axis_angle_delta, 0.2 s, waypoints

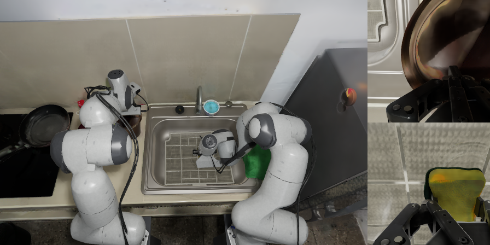R 439 -112 -94, 21 1 -98, 0 100 1, 49. L 598 294 128, 1 -1 -100, 0 100 -1, 1. Camera -83 14 1208, 50 -1 -87, -3 -100 -1

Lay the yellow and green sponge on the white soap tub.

right position: -0.4 -0.5 -0.3; rotation: -0.68 0.69 -0.24 0.7; gripper: 0.9
left position: -0.2 0.1 -0.6; rotation: 0.32 0.93 0.17 0.6; gripper: 0.0
